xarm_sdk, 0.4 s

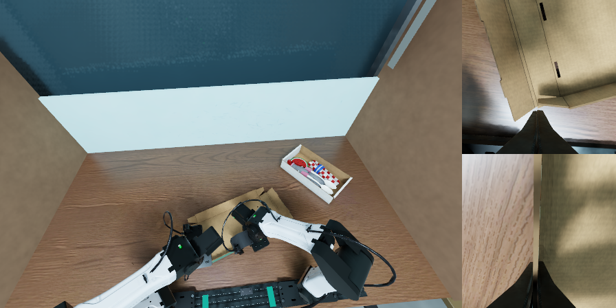R 185 -86 37, 4 1 -100, 94 35 4, 2. L 128 128 118, 25 3 -97, 9 -100 0, 0. Camera -45 9 872, 65 -4 -76, -8 -100 -2
right.set_servo_cartesian([185.3, -86.1, 36.5, 177.5, 0.5, 110.3])
right.set_gripper_position(21)
left.set_servo_cartesian([127.5, 127.7, 117.9, -179.7, -14.3, 5.0])
left.set_gripper_position(0)

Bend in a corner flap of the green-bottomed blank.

right.set_servo_cartesian([178.9, -96.5, 26.0, 178.5, 1.1, 109.8])
right.set_gripper_position(0)
left.set_servo_cartesian([96.2, 115.0, 87.4, -180.1, -4.3, 5.1])
